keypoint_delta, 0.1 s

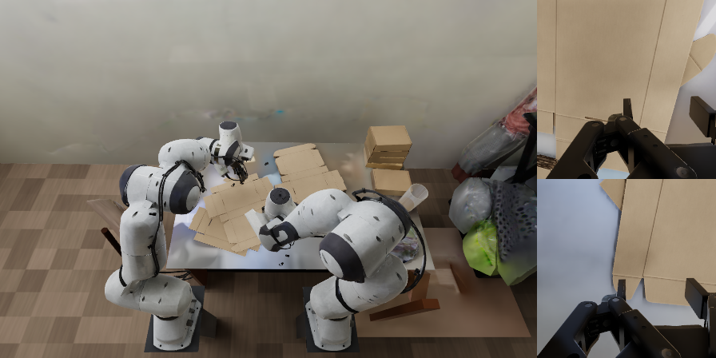R 39 1175 464, -6 100 8, -54 -10 84, 61. L -118 1176 721, 6 99 -9, -54 10 84, 60. Camera 1247, 2 86 52, 100 -2 0

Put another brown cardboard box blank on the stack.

R459500465493500503515500504 L485499496505501507491500489
